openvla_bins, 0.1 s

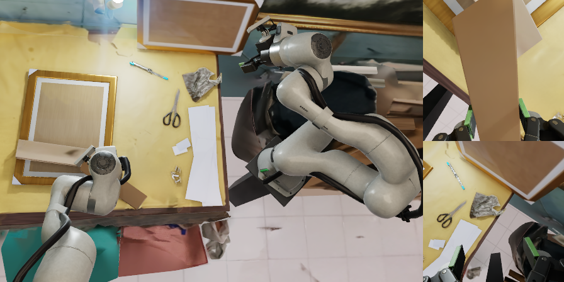R 132 -286 1294, -47 -9 88, 71 -63 31, 88. L -358 150 1351, -17 26 95, 55 -77 31, 62. Camera 1513, 17 -26 -95

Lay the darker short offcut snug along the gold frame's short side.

128 128 128 128 128 128 255 117 131 124 130 125 115 66
